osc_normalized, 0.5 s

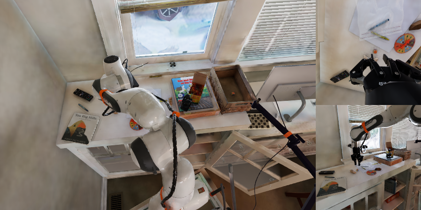R 617 20 72, -2 3 -100, -100 -2 2, 43. Camera -27 113 1013, 47 -25 -84, -47 -88 0

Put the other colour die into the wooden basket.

[0.001, 0.001, 0.000, -0.001, 0.001, -0.005, 0.04]
